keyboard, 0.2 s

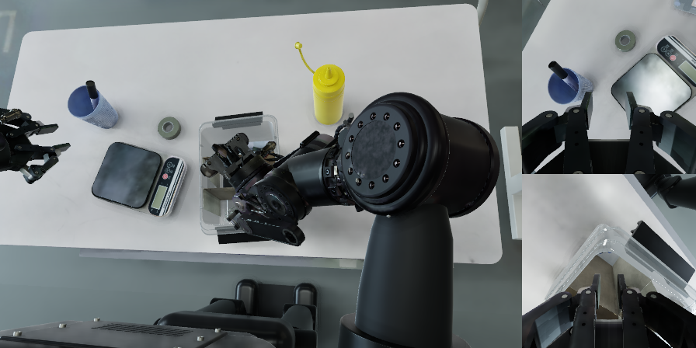R -123 730 139, -17 98 12, -73 -5 -68, 23. L -487 614 248, 25 86 45, 50 29 -82, 38. Camera 851, -16 95 25, 99 16 0

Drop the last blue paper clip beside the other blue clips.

-
